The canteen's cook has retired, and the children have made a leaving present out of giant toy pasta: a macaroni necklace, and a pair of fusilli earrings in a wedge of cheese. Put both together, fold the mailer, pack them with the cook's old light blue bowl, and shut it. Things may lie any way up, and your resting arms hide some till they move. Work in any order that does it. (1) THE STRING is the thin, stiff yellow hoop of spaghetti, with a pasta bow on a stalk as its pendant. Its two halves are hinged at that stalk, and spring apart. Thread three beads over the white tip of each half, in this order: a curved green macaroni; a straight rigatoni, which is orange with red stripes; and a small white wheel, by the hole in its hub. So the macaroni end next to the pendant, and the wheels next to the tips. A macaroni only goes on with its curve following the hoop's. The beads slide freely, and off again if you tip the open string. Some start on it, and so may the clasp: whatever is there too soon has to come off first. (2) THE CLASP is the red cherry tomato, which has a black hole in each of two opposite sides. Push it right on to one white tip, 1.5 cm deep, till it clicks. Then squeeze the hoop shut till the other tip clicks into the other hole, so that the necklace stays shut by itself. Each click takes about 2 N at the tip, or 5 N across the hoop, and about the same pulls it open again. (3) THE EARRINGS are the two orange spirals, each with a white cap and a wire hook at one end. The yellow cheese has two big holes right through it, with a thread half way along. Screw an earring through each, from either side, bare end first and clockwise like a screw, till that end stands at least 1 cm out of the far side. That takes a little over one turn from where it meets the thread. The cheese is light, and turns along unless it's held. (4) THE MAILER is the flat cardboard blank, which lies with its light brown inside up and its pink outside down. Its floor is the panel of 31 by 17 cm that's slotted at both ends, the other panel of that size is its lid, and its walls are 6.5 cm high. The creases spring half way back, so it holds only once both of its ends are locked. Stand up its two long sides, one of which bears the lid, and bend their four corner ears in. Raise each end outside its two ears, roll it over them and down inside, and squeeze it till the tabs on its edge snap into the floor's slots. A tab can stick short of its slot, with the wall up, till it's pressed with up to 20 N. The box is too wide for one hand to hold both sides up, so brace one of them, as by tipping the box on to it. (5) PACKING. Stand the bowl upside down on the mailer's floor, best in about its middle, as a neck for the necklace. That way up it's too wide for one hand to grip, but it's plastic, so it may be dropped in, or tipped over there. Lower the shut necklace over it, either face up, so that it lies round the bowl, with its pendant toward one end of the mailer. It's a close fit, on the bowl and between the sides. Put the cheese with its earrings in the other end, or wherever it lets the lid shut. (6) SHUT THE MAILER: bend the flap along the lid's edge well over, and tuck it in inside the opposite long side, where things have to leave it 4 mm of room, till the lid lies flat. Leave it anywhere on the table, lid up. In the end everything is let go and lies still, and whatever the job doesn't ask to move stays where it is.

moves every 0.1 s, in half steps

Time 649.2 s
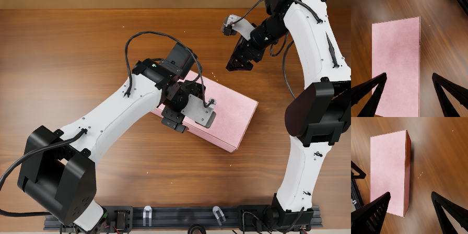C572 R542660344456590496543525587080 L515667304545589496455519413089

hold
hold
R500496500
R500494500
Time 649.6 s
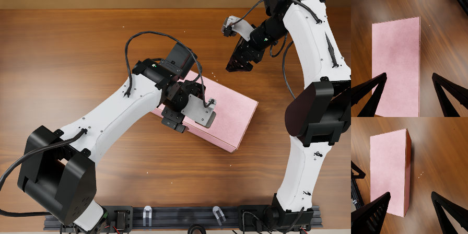C572 R542660344456590495543526587080 L515667304545589496455519413089

R500494500
R500494500
R502494500
R502494500
hold
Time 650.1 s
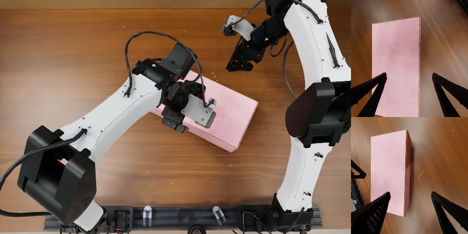C572 R542659344456590496543525587080 L515667304545589496455519413089

hold
hold
hold
hold
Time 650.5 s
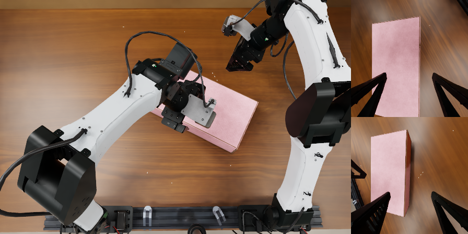C572 R542659344456590496543525587080 L515667304545589496455519413089

hold
hold
hold
hold
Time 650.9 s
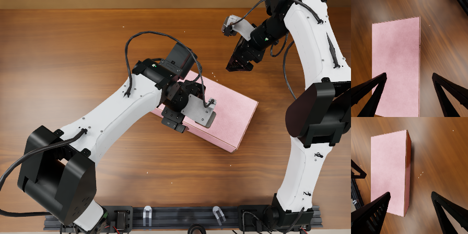C572 R542659344456590496543525587080 L515667304545589496455519413089

hold
hold
hold
hold
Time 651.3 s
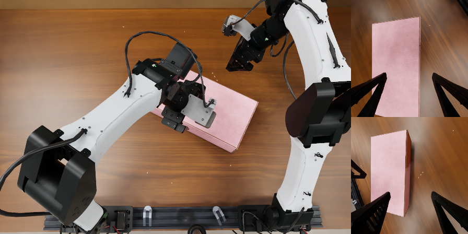C572 R542659344456590496543525587080 L515667304545589496455519413089

done
